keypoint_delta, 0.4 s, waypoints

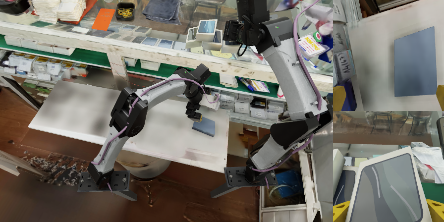R 258 442 575, 17 56 81, 98 -3 -19, 64. L 161 742 432, 49 87 -8, -42 15 -90, 94. Camera 849, -1 87 50, 100 1 0

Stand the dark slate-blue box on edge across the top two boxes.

R498494510523480509487485512 L492534490467492469473530479
